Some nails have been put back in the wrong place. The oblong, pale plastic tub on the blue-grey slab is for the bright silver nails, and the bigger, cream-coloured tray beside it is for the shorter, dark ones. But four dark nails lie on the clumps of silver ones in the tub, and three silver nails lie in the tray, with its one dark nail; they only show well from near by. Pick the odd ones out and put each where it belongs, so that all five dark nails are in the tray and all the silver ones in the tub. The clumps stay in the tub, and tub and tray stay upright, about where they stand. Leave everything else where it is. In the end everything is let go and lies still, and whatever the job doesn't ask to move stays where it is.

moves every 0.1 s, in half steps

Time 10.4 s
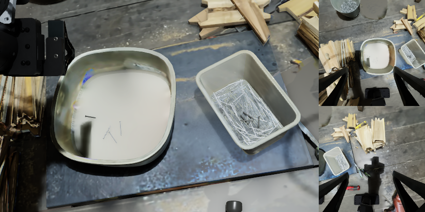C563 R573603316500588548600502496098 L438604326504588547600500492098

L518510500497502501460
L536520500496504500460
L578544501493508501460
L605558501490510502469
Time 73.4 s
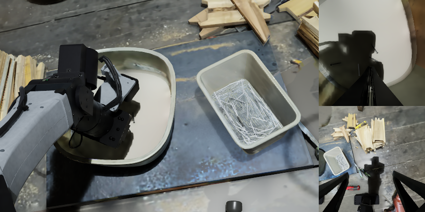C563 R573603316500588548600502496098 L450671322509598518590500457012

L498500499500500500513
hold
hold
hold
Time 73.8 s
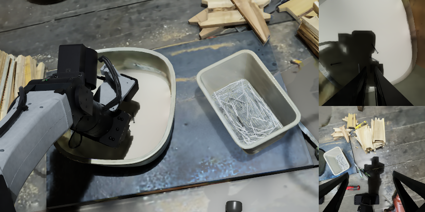C563 R573603316500588548600502496098 L450671322509598518590500457018

hold
hold
L490492502
L480484503
L463488506
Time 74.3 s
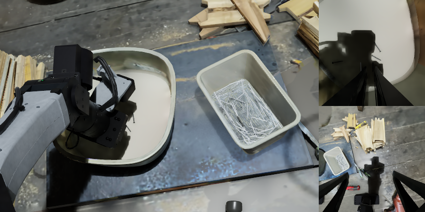C563 R573603316500588548600502496098 L447671321509598518591499459018

L456492511
L469498513
L486506511502506501500
L501504512502506501500
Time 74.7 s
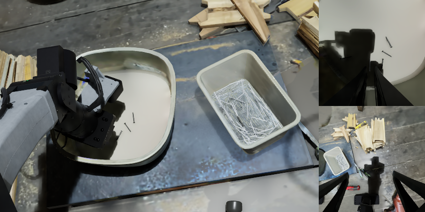C563 R573603316500588548600502496098 L442672322509598517591499460018

L503504513504506500500
L502506510
L503506508
L503508504
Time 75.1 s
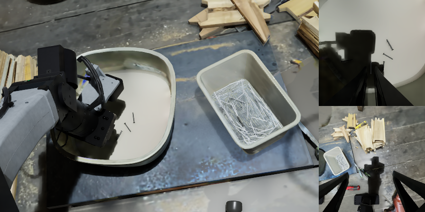C563 R573603316500588548600502496098 L442673323509598518591500459018

L502508501
L502506501
L502504501
hold
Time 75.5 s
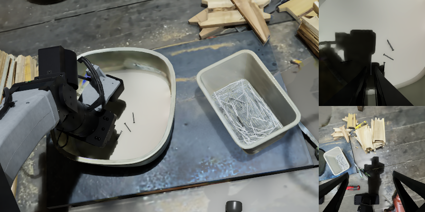C563 R573603316500588548600502496098 L442673323509598519591500458018

hold
hold
hold
hold
hold
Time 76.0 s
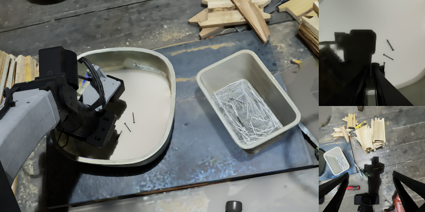C563 R573603316500588548600502496098 L442673323509598518591500458018

hold
L500500500500500500482
L500500500500500500482
L500500500500500500495
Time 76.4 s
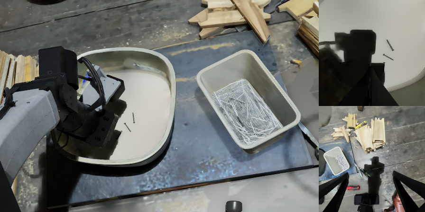C563 R573603316500588548600502496098 L443673323509598518590500457000

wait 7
L500496500
L501492498
L500492500
L501492498
L501492498
L500492500
L500492500
L500492500
L500492500
L499492502
L499492502
L500494504
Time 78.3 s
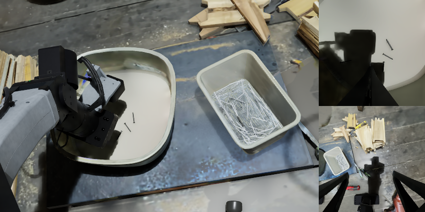C563 R573603316500588548600502496098 L443673323509598518590499457000

L500494504
L500494504
L500496504
L499496506
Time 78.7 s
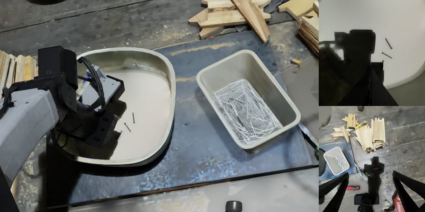C563 R573603316500588548600502496098 L443673322509598517590499457000

L499498506
L499498506
L500498504
L498500504
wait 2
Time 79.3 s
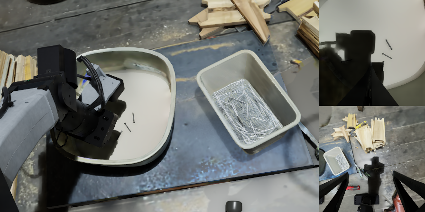C563 R573603316500588548600502496098 L443672323509598518590499457000

L500494500500500500518
L500486500500500500518
L500482500500500500513
L499482497
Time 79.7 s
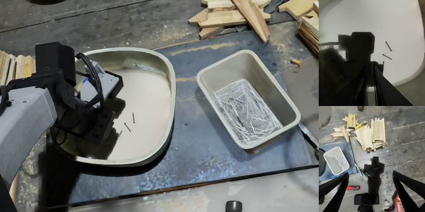C563 R573603316500588548600502496098 L442670324509598520590500457018

L502490492
L501496489
L501500489
L500500491
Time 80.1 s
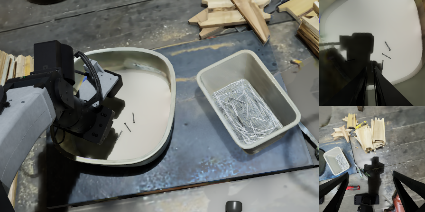C563 R573603316500588548600502496098 L442669324509598520590500457018

L501500494
L501500494
L500500496
hold
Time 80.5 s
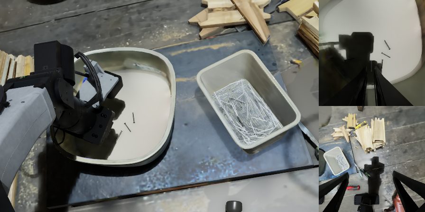C563 R573603316500588548600502496098 L443669323509598519590500457018

hold
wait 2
L501506498496498503500
L502514496494498504500
L500518496491498504500
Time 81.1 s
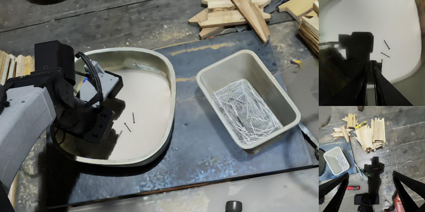C563 R573603316500588548600502496098 L443669323509598518590500457018

L498522495488498505500
L496524496488498505500
L496524496491498504500
L496522494494498504500
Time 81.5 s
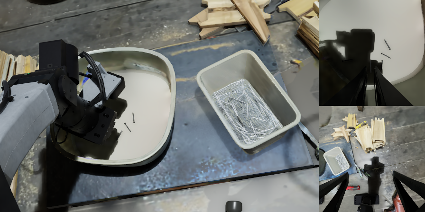C563 R573603316500588548600502496098 L443671323508598516590499457018

L496522496494498504500
L496522496496498504500
L496524494494498504500
L496522494495498502500
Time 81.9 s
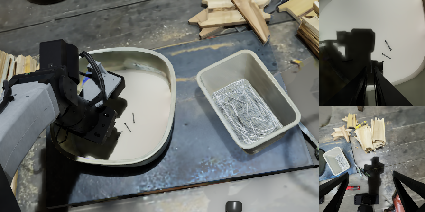C563 R573603316500588548600502496098 L443671323508598516590500457018

L497522492495498502500
L497522492495498502500
L498522490495498502500
L497522487495498502500
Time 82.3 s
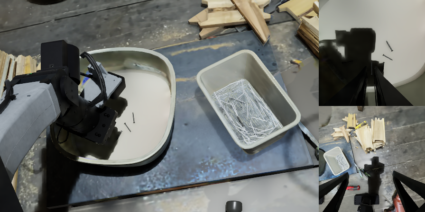C563 R573603316500588548600502496098 L443673323507599515591500458018

L498516490495498502500
L500506496
hold
hold
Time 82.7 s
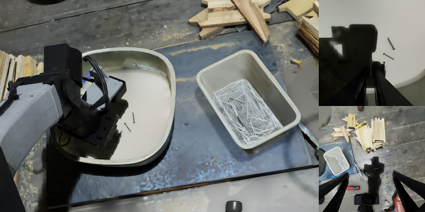C563 R573603316500588548600502496098 L442674322507599513591500458018

hold
hold
L500498500500500500482
L501498498500500500482
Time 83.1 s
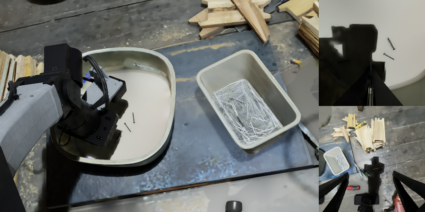C563 R573603316500588548600502496098 L442674322506599514591500458005

L501498498500500500495
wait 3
L501486498500498500499
L500474500500494500499
L502436501500486500499
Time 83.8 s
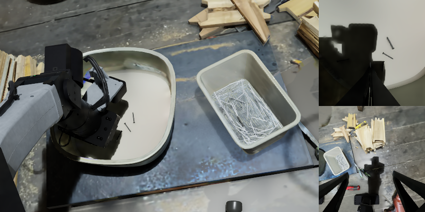C563 R573603316500588548600502496098 L443674322506599513591499459002

L501398507502478501499
L523364512504468500499
L545354505502460501499
L589388493496456500499
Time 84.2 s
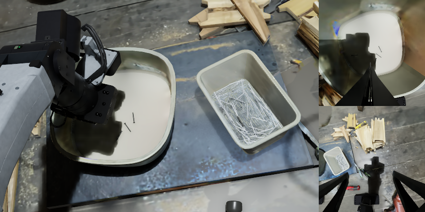C563 R573603316500588548600502496098 L446656326505598518595501469002

L615422486491450500499
L632466486489444499499
L634488496490438502499
L633502507494434504499
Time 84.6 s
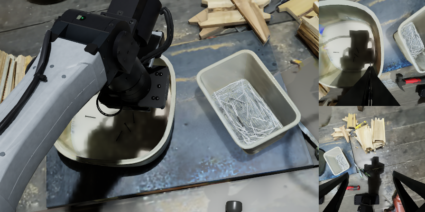C563 R573603316500588548600502496098 L470646324503599515599499484002

L634502514498434504499
L636498519501434503499
L636496524504434502499
L630516521503436504499
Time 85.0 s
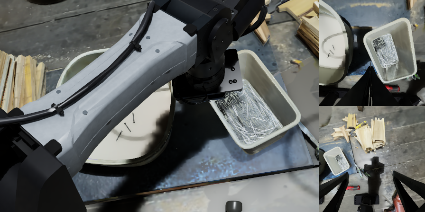C563 R573603316500588548600502496098 L500646327499599515599499512002

L624538516502438505499
L588572511499442506499
L560596510501446507499
L524594510502454505499
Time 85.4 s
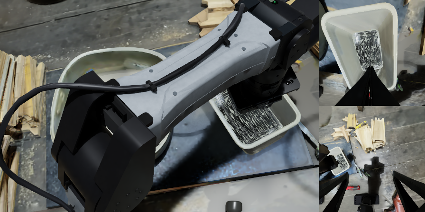C563 R573603316500588548600502496098 L516655326495599512595501532002

L510582516505462503499
L500566513505472503499
L498556513505480503499
L495546513504486504499
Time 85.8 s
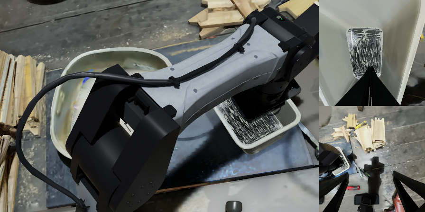C563 R573603316500588548600502496098 L518666327493599512588500547002

L495540511504488506499
L493530510502492505499
L490524506501494507499
L488520505501498507499
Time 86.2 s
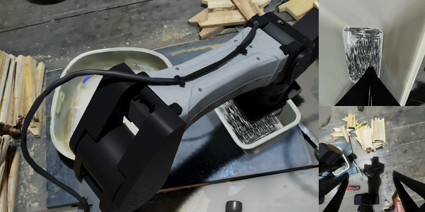C563 R573603316500588548600502496098 L518668328494599513587499550002

L487518503501498507499
L487520503500498509499
L486518502500500509499
L487514503501500507499
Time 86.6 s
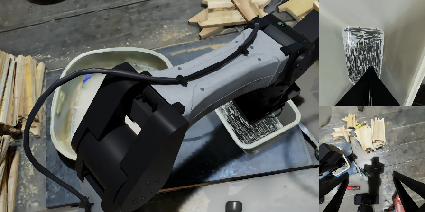C563 R573603316500588548600502496098 L518669328492599513586500551002

L490510502
L496504500
hold
hold
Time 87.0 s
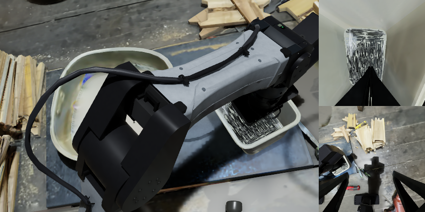C563 R573603316500588548600502496098 L517670328491599514586501551002

hold
hold
L500500500497500501517
L500500500498500499517
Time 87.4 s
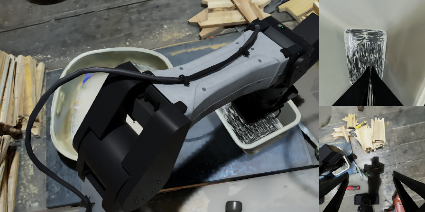C563 R573603316500588548600502496098 L517671328490599514586502551011

L501500498498500499513
L503496499
L503496499
L503496499
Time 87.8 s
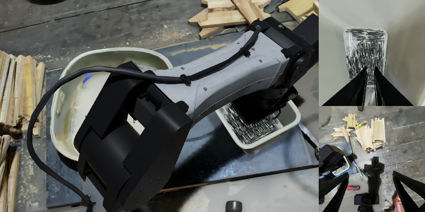C563 R573603316500588548600502496098 L517671328490599513586502551018

L503496499
L503496499
L493488492495504497500
L483480485491508495500
L471480477490512493500
L462478474488514492500
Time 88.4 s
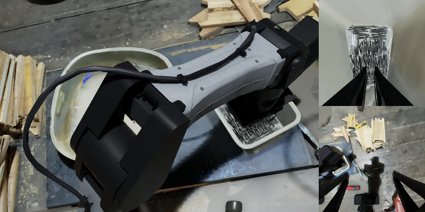C563 R573603316500588548600502496098 L514671325490599508588505548018

L468480479492512489500
L485484490496510489500
L496490496498508490500
L503490499502506492500
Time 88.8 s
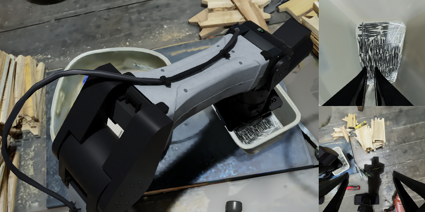C563 R573603316500588548600502496098 L510671323492600505590505544018

L503486504502504492500
L503484504504502493500
L500484504504500493500
L500484504504500493500
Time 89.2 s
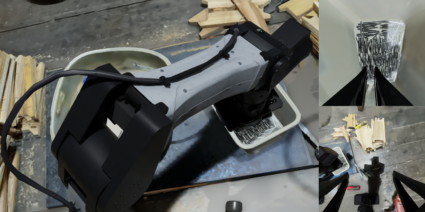C563 R573603316500588548600502496098 L511671323493600504590505543018

L500486504503500495500
L503488504
L502496501
hold
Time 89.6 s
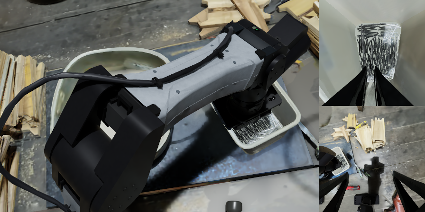C563 R573603316500588548600502496098 L511669323495600506590502543018

hold
L500504500
L499506502500502500500
L499510502
L499510502500504500500
L497512501
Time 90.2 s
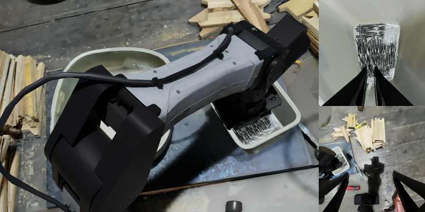C563 R573603316500588548600502496098 L511670323496600506591501541018

L497512501
L497514501
L499512502
L500512500
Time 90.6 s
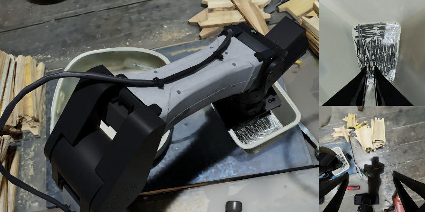C563 R573603316500588548600502496098 L511671324496600506591501541018

L498514499
L496512498
L496512498
L498510499
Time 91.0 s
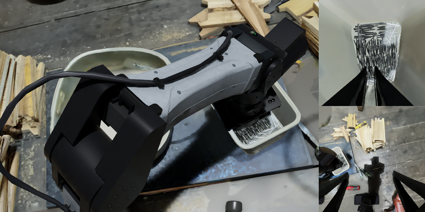C563 R573603316500588548600502496098 L511671324497600507591500541018

L498508499
L498508499
L498508499
L496510498
L498508499
L496508498
L498508499
L498508499
L498508499
L498508499
L498506499
hold
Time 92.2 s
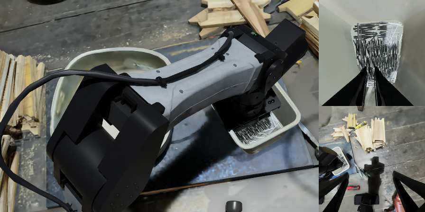C563 R573603316500588548600502496098 L511672324496600506591501541018

hold
hold
L500500500500500500482
L500500500500500500482
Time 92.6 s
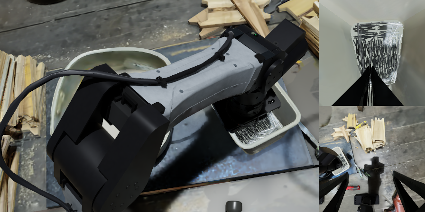C563 R573603316500588548600502496098 L511672324496600506591501541006

L500500500500500500495
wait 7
L500488500
L500474500502500501498
L495432502
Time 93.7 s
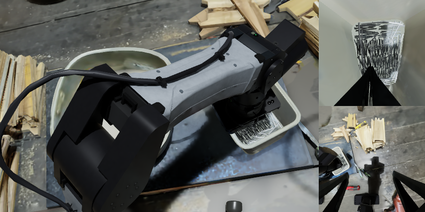C563 R573603316500588548600502496098 L510672323495600505591502541003

L496390504506500501498
L466356514511500501498
L430338518513500502498
L376366524512500504498
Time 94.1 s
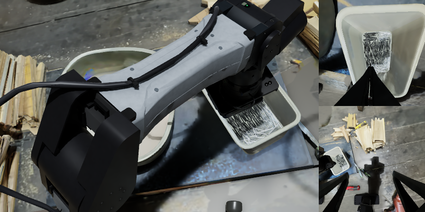C563 R573603316500588548600502496098 L506656326496600507591501542003

L342400532512500506498
L327444531511504510498
L326474529508508511498
L341500531509512509498
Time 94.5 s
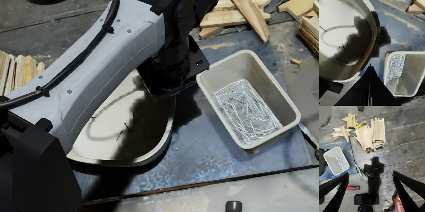C563 R573603316500588548600502496098 L478649331493599508588503547003

L350516539515514505498
L387548537518514505498
L420574538521516504498
L464574536521516502498
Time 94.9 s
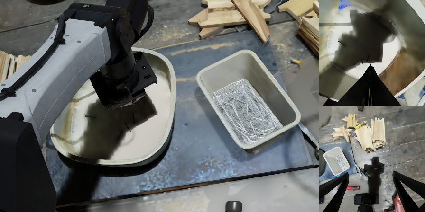C563 R573603316500588548600502496098 L458661332490599507589506545003

L490564538524514501498
L502542544525508499498
L504534540522504500498
L503522535517502502498
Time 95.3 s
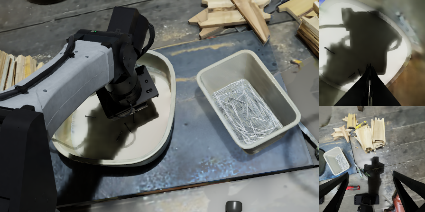C563 R573603316500588548600502496098 L458669333491599512591503542003

L500516527514502503498
L500506522513502502498
L500500518510502503498
L499496515508502502498
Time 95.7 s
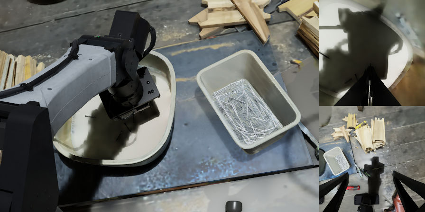C563 R573603316500588548600502496098 L458672335492599515591502542003

L498494513507502504498
L498494513507502504498
L499494511507500504498
L498494508505500503498
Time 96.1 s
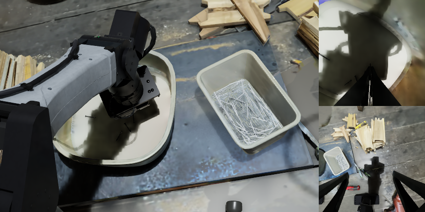C563 R573603316500588548600502496098 L458672336491598516591502541003

L499494506
L501496503
L502496501
L502496501
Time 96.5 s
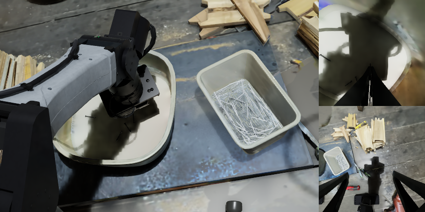C563 R573603316500588548600502496098 L457672336490598517591502541003

hold
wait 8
L500498500501500498528
L500496500501500498528
L502498501501500498519
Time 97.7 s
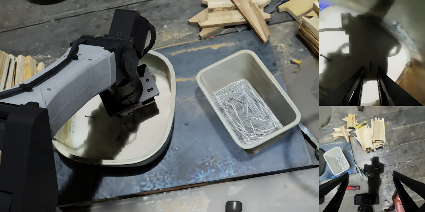C563 R573603316500588548600502496098 L457672337490598518591502542030

hold
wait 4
L501488498
L501472498502500501500
L499432493505500503500
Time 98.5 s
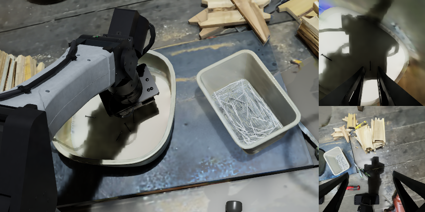C563 R573603316500588548600502496098 L457671337490598518591501541030

L497396492507500504500
L494370486511500505500
L490366475510500507500
L484392461504498509500
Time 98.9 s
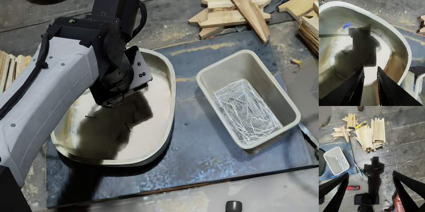C563 R573603316500588548600502496098 L458653336492596526591497540030

L481414457500498509500
L482446464495496509500
L487462473495496509500
L490478484496498507500
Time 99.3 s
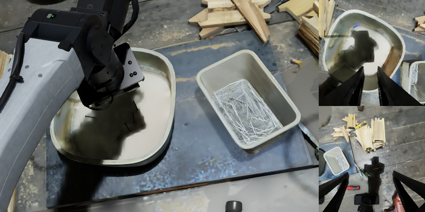C563 R573603316500588548600502496098 L456642330489596525591499540030

L492486494499498506500
L493486501
L494486504
L495486506
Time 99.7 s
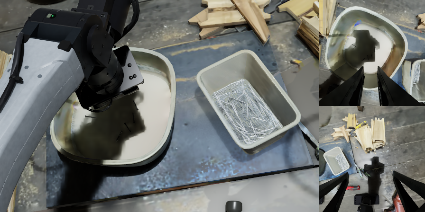C563 R573603316500588548600502496098 L456642329489596524591501540030

L495486506
L496488507
L498492504
hold
